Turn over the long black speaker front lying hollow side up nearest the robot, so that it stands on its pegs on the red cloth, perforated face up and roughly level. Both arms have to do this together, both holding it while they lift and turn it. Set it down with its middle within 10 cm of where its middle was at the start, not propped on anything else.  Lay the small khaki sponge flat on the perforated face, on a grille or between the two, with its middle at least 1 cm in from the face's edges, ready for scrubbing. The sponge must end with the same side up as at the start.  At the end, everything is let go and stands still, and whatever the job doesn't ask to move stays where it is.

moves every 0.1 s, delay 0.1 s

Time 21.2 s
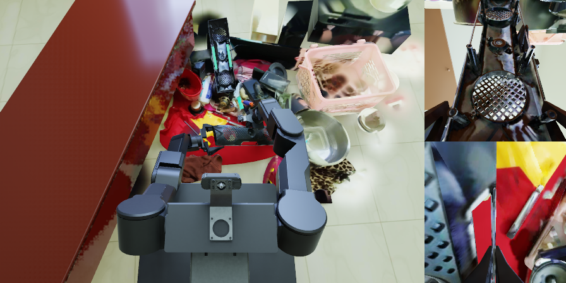C570 R549819386463593495483499598003e575720339 L514802366598492516484501599100e450758304

R501503497 L465504496
R496501492499493501497 L482507495
R492498489499486503497 L496508492500500501500
R488498486500481503497 L499509492
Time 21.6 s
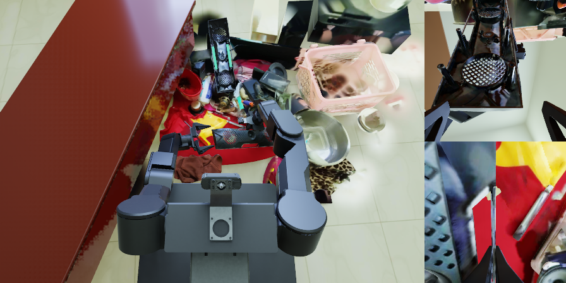C570 R550821382463593491477501597003e574720339 L504802368598493518482498598100e445758303

R486497487500480503497 L499510492
R484497486500480502497 L499510492
R484497488501480500497 L498509492
R483497488503479500497 L499508493499500502500
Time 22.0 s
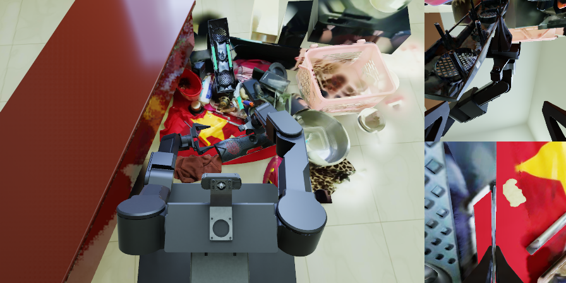C570 R550823376468593481452502588003e574720339 L504803367598493517483497598101e444758303

R483498488503479499497 L498507494
R489499491505481497497 L498507493
R498502494507484494497 L498508492
R499505495509486493497 L498509492
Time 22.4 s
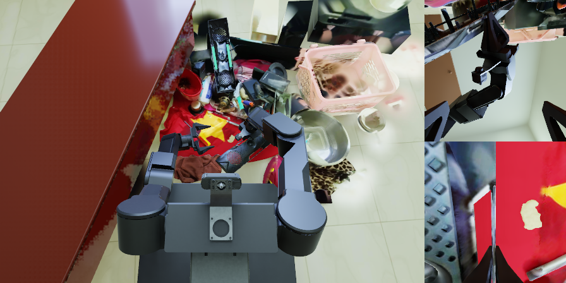C570 R546826370480596480431501572003e575721338 L505803367598494517483496598101e444758303

R499507497509488493497 L498510492
R496505496505492497497 L498509492
R496505499505496497497 L499509492
R498503505507497496497 L499507494
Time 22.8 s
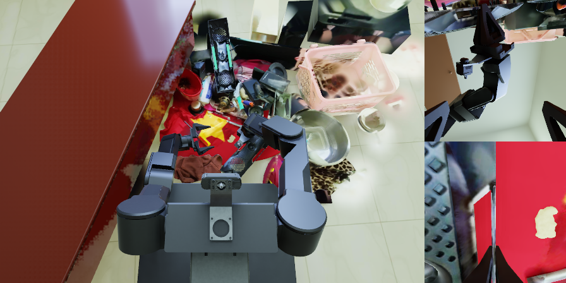C570 R548831368491599488424501565003e576722337 L504804366598494517482496598101e444758302

R497502505506497497497 L499504497
R494501503505497498497
R493499504504498499497
R493499505504499500497 L500501500
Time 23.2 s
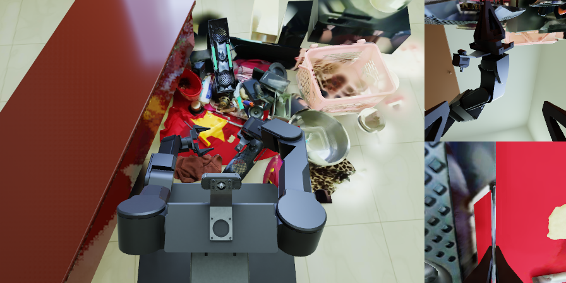C570 R549834368498600494422502563003e576724336 L504805365598495517482497598101e444758302

R493500507505499499497
R493501506505499498497
R492499505503499500497
R493499502
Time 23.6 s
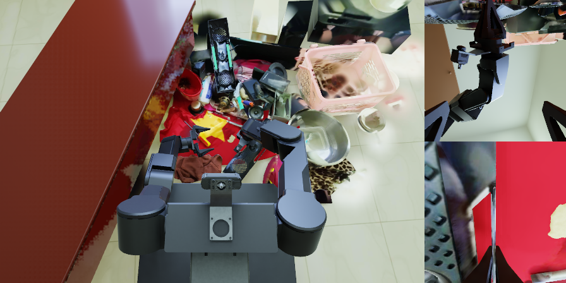C570 R550835369502600499422502563003e576725336 L504806365598495517482498598101e444758302

R493499501
R493499501
R494499501
R494499501
R493499501
R494499501
R493498502501499501514
R491497503500499501507
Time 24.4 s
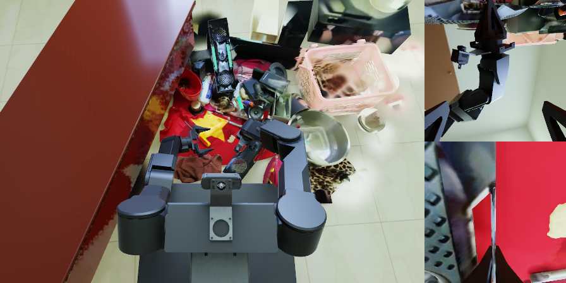C570 R550835370502600500422501562004e575725336 L504806365598495517483498598101e444758302

R490493504500500502505
R488487508
R488480512
R484476512
